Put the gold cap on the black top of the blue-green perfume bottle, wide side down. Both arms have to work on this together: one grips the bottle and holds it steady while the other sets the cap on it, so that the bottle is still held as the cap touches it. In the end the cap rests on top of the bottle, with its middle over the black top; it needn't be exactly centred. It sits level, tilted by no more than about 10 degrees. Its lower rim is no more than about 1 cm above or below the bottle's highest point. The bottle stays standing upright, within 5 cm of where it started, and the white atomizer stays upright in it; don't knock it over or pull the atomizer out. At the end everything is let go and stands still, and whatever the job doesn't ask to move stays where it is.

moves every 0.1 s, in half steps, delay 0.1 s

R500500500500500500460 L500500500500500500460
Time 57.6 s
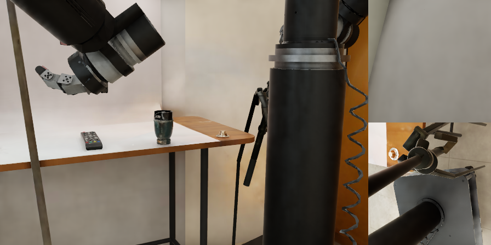C511 R604498611463582544554558439117e615477566 L424501456450563559541577452122e449464335

R500500500500500500460 L500500500500500500460
R500500500500500500466
R500500500500500500464
hold
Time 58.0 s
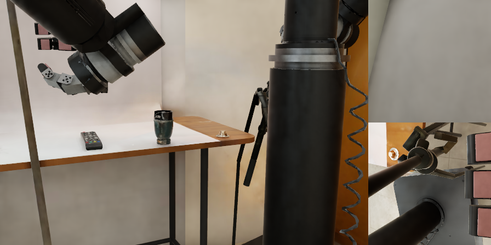C511 R604498611463582544554558438043e615477566 L424501456450563559541577452082e449464335

hold
hold
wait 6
R502502504501498497500e502502499
R508506512507494492500e504506496
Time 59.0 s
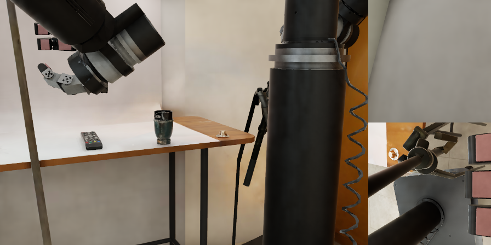C511 R604498612463582544554558439041e615477566 L424501456450563559541577452082e449464335

R515508521514490484500e510510488
R518510531520484477500e513514487
R519508542524476472500e520518481
R514506551530470467500e524522477
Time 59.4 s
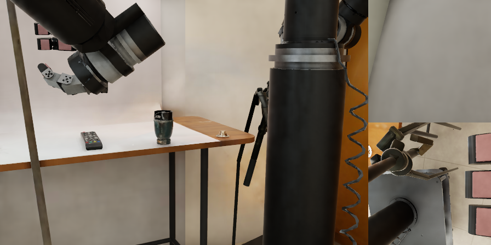C511 R608499619470580552571555456042e618480563 L424501456450563559541577452082e449464335

R501502555534464465500e529524472
R483496556537458463500e532526470
R459494552539450462500e537526468
R434494542537442463500e541526466
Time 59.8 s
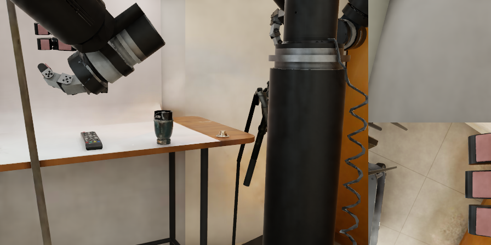C511 R604498632472570566592539498042e625485557 L424501456450563559541577452082e449464335

R407498524537438468500e544526467
R383510499536434469500e547524465
R362524471532428470500e549522464
R350540437527422473500e552520465
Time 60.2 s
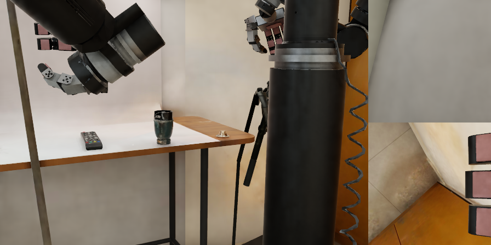C511 R578500633452560564584510553042e635490549 L424501456450563559541577452082e449464335

R348558402520420474500e553518467
R356576369515422477500e549514469
R373590340512424479500e547512469
R394602321505426479500e546508472
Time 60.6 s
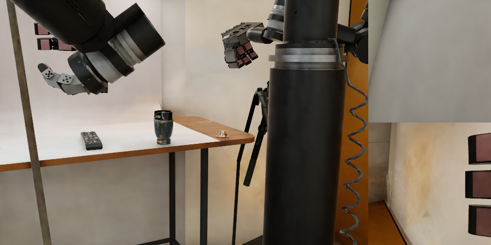C511 R545515605431563535537489592042e645494543 L424501456450563559541577452082e449464335

R421606311502430481500e544506476
R449602311498436483500e541504479
R474594320496444484500e536502482
R492582341495452487500e530502485
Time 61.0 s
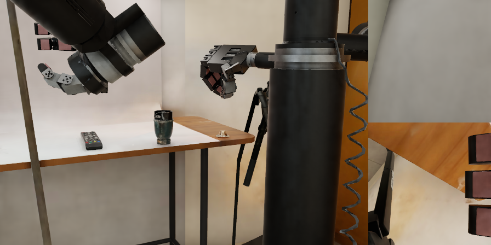C511 R532537564431572499486488598042e654495538 L424501456450563559541577452082e449464335

R503568369494462487500e525500487
R509550402496472491500e518500491
R509526446498484496500e509500496
R504510482e504500498
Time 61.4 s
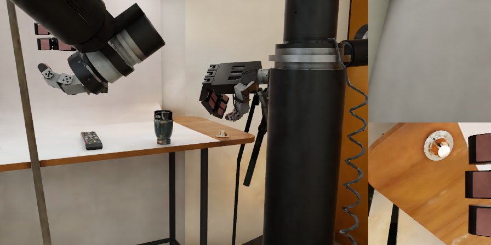C511 R533548542438576482465493593042e658495536 L424501456450563559541577452082e449464335

hold
hold
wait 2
L503502505e501502502
L513508518498506496500e500504504
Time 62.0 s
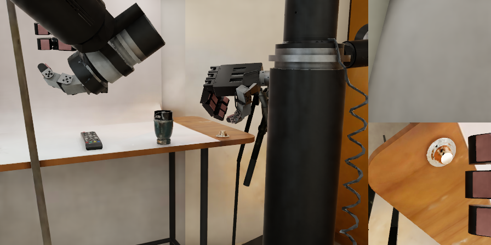C511 R533548542438576482464493593042e658495536 L425501456449563559541577452082e449465336

L526514534495512494500e497506508
L535518547493516495500e496512515
L548524561491520491500e497518521
L559528569490522489500e498522528
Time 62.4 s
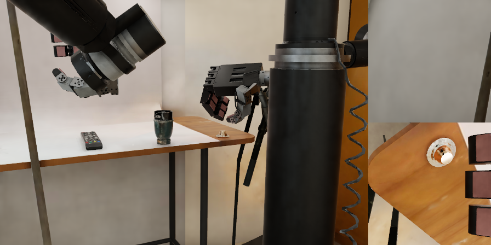C511 R533548542438576482464493593042e658495536 L433506466461570560538572442082e449467339

L568528573487526488500e497524530
L579532577486530489500e497524533
L587532575484530490500e496526540
L591532569482530491500e494524541
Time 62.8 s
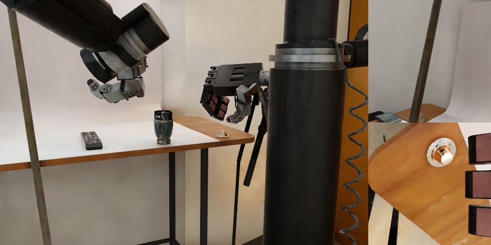C511 R533548542438576482464493593042e658495536 L451514483481579558530561426082e448472346

L593532561479532490500e493524544
L591532553477532494500e494522546
L589532543478530496500e495522547
L584530534476530496500e493520548
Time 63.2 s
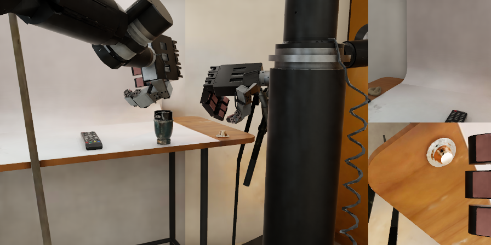C511 R533548542438576482464493593042e658495536 L471522494498589545512545411082e447477356

L579530523474530497500e491518549
L565526514478526505500e492516547
L556524505477522503500e494514546
L546520502479520506500e495512543
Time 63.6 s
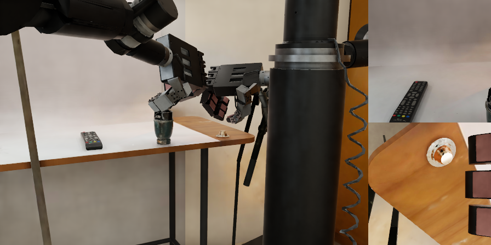C511 R533548542438576482464493593042e658495536 L487529497506597525493525403082e446481366

L537518497479518506500e496510540
L528516493481516507500e495508534
L519512493486512507500e495506530
L513510494488510504500e496504524
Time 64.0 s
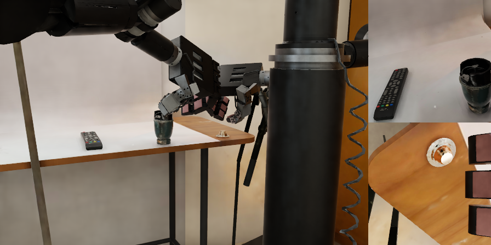C511 R533548542438576482464493593042e658495536 L493533495503600510481510402082e445483373

L509506496491506504500e497502517
L504502498495502503500e499502512
Le499500503
hold
